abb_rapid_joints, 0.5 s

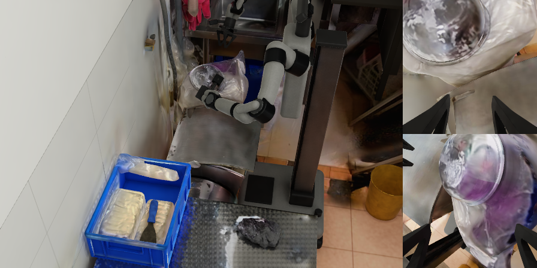R joints -79 83 -82 -108 87 45 -28, 395 -248 231, 19 54 -82, 42 -80 -43, 89. L joints -29 64 -53 -119 4 -8 -40, 415 40 123, 7 -78 -62, -91 21 -36, 44. Torso joints 600. Base. Camera 114 1875 1627, 13 -72 -69, -98 -18 0
T_ROB_R: MoveAbsJ [-79.0,82.6,-82.4,-108.2,87.2,45.3,-28.2], vmax, fine, tool0;
T_ROB_R: g_MoveTo 89.0;
T_ROB_L: MoveAbsJ [-28.7,64.4,-53.0,-118.8,3.9,-7.9,-39.9], vmax, fine, tool0;
T_ROB_L: g_MoveTo 44.5;
Set_torso [600.0];
Set_base [0.0,0.0,0.0];

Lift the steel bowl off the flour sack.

T_ROB_R: MoveAbsJ [-72.8,76.3,-80.9,-101.2,108.7,44.9,-19.3], vmax, fine, tool0;
T_ROB_L: MoveAbsJ [-26.8,59.2,-52.7,-116.5,10.8,-1.2,-37.5], vmax, fine, tool0;
T_ROB_L: g_MoveTo 43.9;
